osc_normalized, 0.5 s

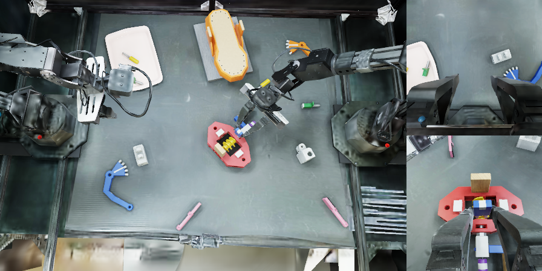R -25 -83 99, -59 63 -51, 73 68 1, 21. L 3 241 199, 0 -32 -95, -100 1 0, 45. Camera -284 22 937, 28 0 -96, 2 -100 1

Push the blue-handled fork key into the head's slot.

[0.000, -0.001, -0.003, 0.000, 0.000, 0.000, 1.00, 0.000, 0.000, 0.000, 0.000, 0.000, 0.000, -0.30]
